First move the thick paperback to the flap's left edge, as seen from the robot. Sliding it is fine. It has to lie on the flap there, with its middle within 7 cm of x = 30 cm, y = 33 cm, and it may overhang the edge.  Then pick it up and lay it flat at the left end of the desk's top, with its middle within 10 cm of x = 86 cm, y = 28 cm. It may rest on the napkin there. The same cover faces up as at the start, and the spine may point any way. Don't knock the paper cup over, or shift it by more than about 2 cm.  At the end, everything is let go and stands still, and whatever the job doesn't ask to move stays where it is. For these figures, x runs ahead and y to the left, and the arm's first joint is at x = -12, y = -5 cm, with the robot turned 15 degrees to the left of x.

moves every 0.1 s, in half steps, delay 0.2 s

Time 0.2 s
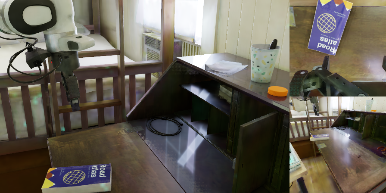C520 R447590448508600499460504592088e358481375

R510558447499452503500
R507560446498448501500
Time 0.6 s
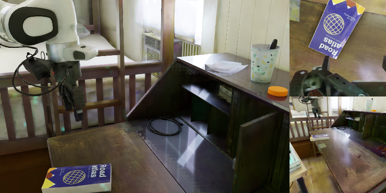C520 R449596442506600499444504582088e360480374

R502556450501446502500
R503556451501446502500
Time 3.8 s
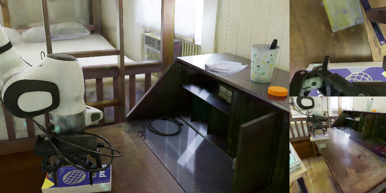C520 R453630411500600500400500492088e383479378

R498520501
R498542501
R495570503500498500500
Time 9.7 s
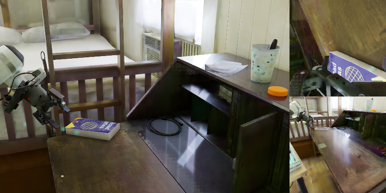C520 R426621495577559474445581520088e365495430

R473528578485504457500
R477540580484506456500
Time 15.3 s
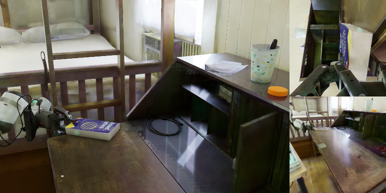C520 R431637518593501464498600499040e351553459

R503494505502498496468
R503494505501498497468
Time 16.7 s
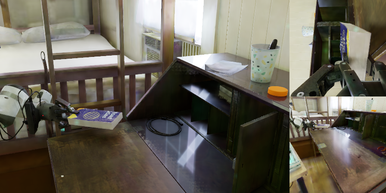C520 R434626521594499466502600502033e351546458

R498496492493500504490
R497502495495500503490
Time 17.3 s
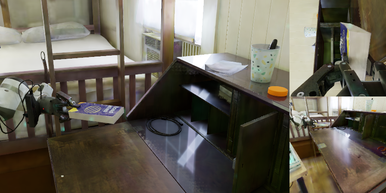C520 R435621519594500465501600501033e351540457

hold
hold
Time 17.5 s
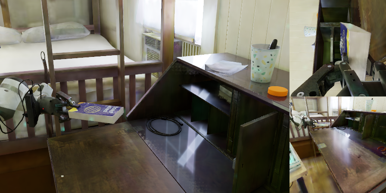C520 R434621519594500465500600500033e351540457

hold
hold
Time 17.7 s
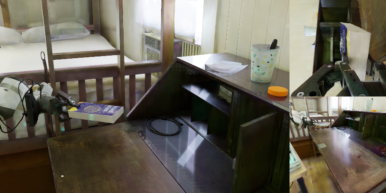C520 R434620520594500465500600500033e351540457

hold
hold
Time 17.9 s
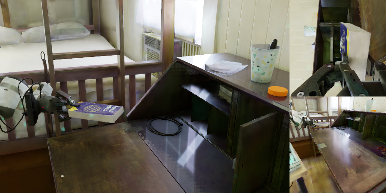C520 R434620520594500465499600500033e351540457

hold
hold
hold
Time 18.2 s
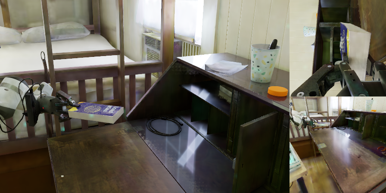C520 R435620520594501465499600500033e351540457

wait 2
R513478502499496498490
R530456503499492498490
R556424503500484500490
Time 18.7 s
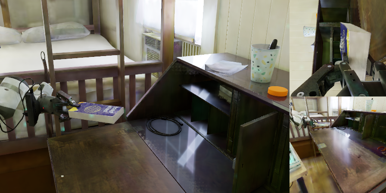C520 R435620520594501465499600500033e352539457

R577402499501480502490
R589388497500476504490
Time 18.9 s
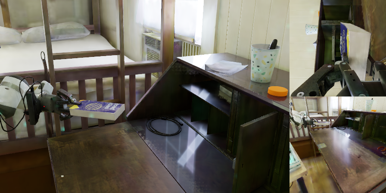C520 R436617521594499467501600499033e352538456

R591384491500474507490
R586386487500472507490
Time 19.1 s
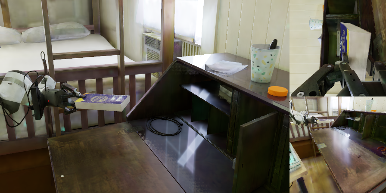C520 R443609523596497472503600499033e354532455

R580390486501472509490
R578394485501472509490
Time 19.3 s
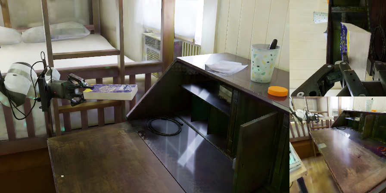C520 R450599524598497478503600499033e356524452

R577396488501472509490
R581400490500472507490
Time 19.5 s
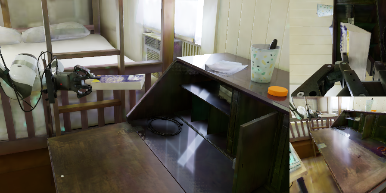C520 R458590524599497485503600499033e359516448

R586402494500470507490
R594410496501470509490
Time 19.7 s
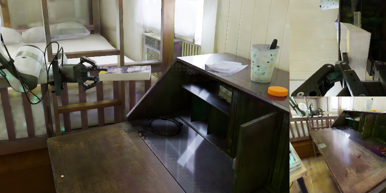C520 R465582525600497492503600499033e362508443

R602416501502470508490
R597434501502474508490
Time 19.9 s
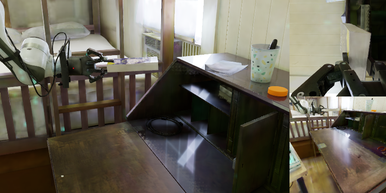C520 R472573525600497499503600498033e366503439

R592448504502476508490
R582458508502478508490
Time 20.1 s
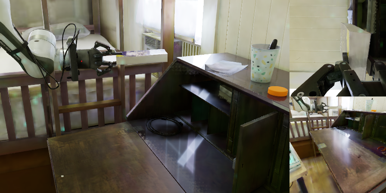C520 R480567526600498507502600498033e370498435

R581466513503478505490
R583470517504480502490
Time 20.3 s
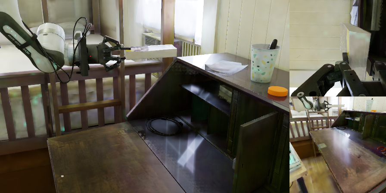C520 R488563525599499512501600498033e374495432

R586472522504480502490
R592476528504480502490
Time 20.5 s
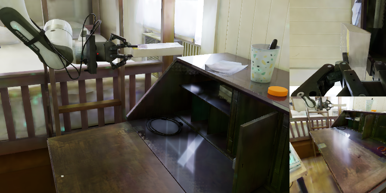C520 R494561525598500518500600498033e378494431

R595482533503480501490
R599488535503480501490
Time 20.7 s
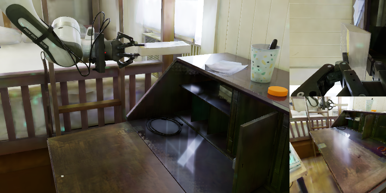C520 R500560525597501522499600498033e381494430

R601498539502480499490
R600506544502480499490
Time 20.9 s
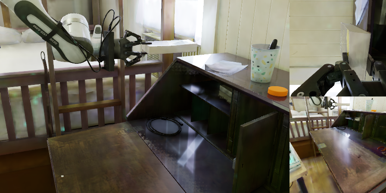C520 R507558526596502527498600498033e384495430

R599512547502482499490
R599518550502482499490
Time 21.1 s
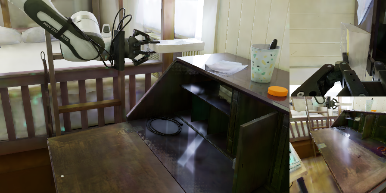C520 R515557526595502531498600498033e387496432

R600522551502480499490
R595524552502480499490
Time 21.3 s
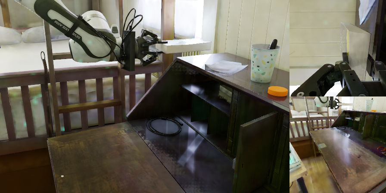C520 R522558527594502535499600499033e391499434

R589534549502482499490
R575540545500486500490
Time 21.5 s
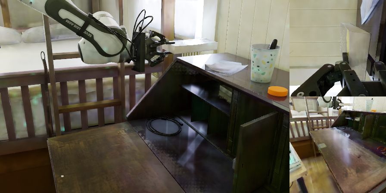C520 R529559528592501539499600499033e395502437

R562544544501488502490
R547540542499488503490
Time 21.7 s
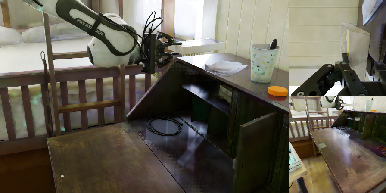C520 R535560529591500542500600499033e400506439

R530542538499492503490
R517540532499494503490
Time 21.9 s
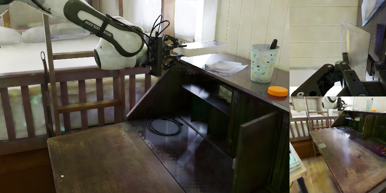C520 R540562530590500544500600499033e404509440

R508540528
R504538526
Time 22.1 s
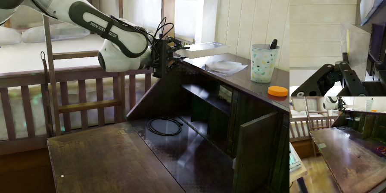C520 R542564531589500546500600499033e406512441

R505536523
R507534519
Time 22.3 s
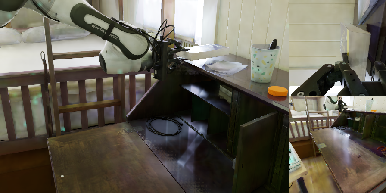C520 R542566532589500546500600499033e406513442

R508534516
R508530516
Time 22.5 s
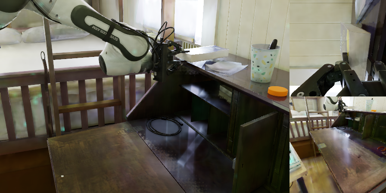C520 R542568533589501546500600499033e406514442

R508522516
R506516517
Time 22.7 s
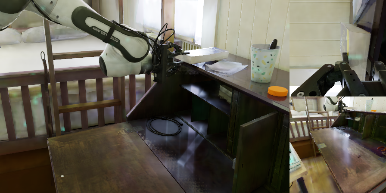C520 R542569533589502547499600498033e407514443

R506512517
R506512517
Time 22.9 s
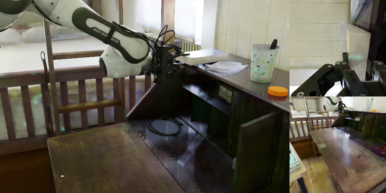C520 R542570533589502547499600498033e407515443

R505512516
R504512514
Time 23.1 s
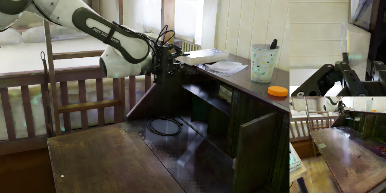C520 R542570533588502547499600498033e407515443

R505510511
R503506505
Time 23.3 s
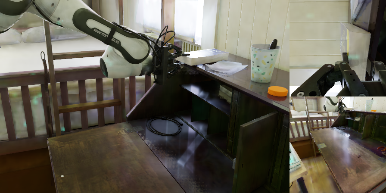C520 R543571534588501547499600499033e407516444

R503504501
R501504497
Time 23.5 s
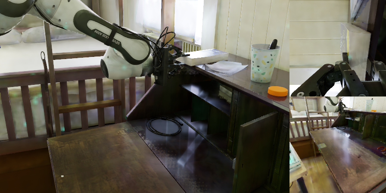C520 R543571535588501547500600499033e408517444

R500504496
R500504496
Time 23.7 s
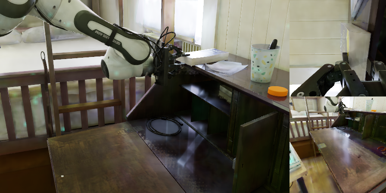C520 R543571535588500548500600499033e408517444

R500504496
R500504496499500503525
R498504497498500501525
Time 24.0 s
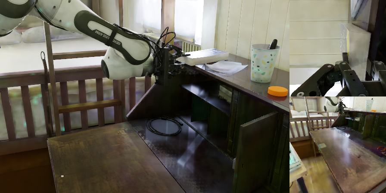C520 R543571535588500548500600499033e408517444

R498504497498500501525
R496504498498500501517
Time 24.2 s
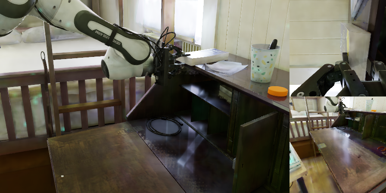C520 R543571535588500547500600500037e408517444

R496506500498500501508
R494506501
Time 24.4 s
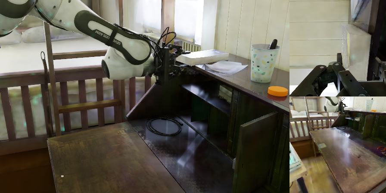C520 R544571535588500547500600500054e408517444

R496504500
R496502500
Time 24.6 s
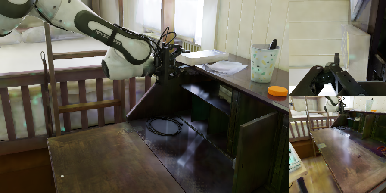C520 R544571535588501547500600499058e408517444

hold
hold
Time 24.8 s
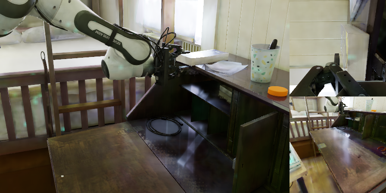C520 R543572535588501547499600499058e408517444

hold
hold
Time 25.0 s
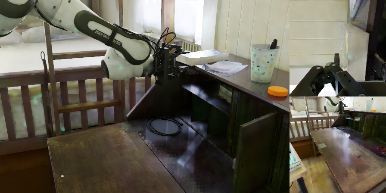C520 R543572535588501548499600499058e408517445

R473500483500500500517
R449500470500500500517
R427486458500500500527
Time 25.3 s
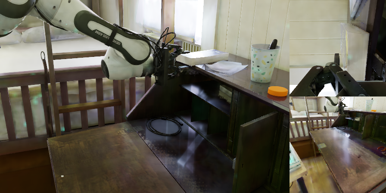C520 R543572535588501548499600499059e408517445

R413468450503500501518
R413456446503500501511
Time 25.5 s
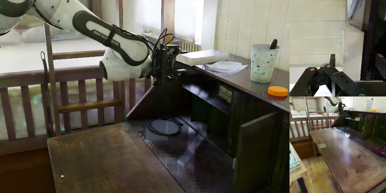C520 R541574534588502548499600498074e406516444

R434460454
R436432453
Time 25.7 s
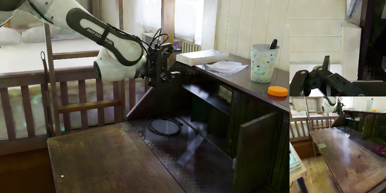C520 R535573532588502548499600498088e402512443

R435402451
R445412461
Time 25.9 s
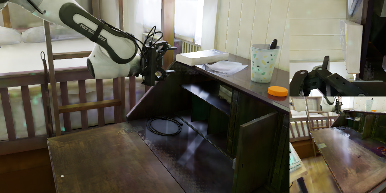C520 R531570530588503548498600498088e399507440

R460434469
R474464474
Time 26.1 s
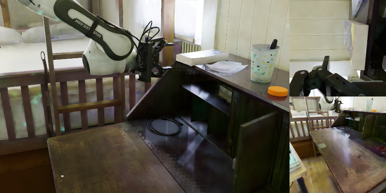C520 R528565528588502548498600499088e397502436

R484484482
R488490488
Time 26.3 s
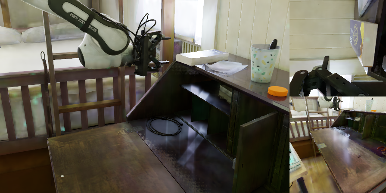C520 R525560526588502548498600499088e396498432

R491486494
R492484495
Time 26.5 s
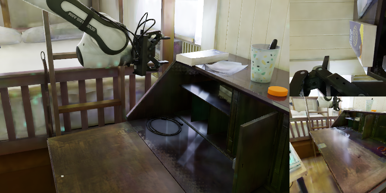C520 R524560525588503548497600499088e395497431

R493484497
R496488498
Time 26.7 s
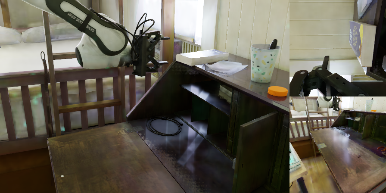C520 R524560524588502548498600498088e395497431

R497494499
hold
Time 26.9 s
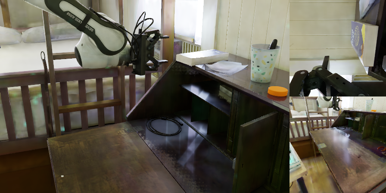C520 R523559524588502547499600499088e395496430

hold
R504504502
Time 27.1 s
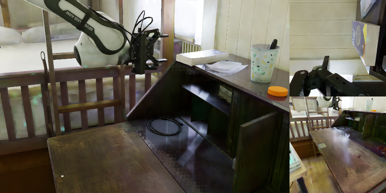C520 R523558524588501548499600499088e395496429

R506502501
R506502501
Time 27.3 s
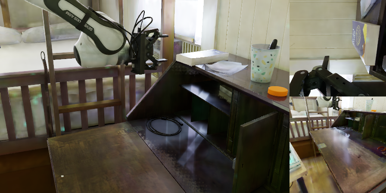C520 R523558524588501548499600499088e395495429

R506502501
R506502501
R504502502
R504502502
R502500503
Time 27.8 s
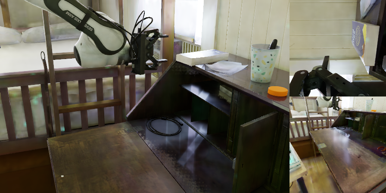C520 R523558524588501548499600499088e395495429

R502500503
R502500503
R502500503
R502500503
R502500503
R502500503
R502500503
R502502503
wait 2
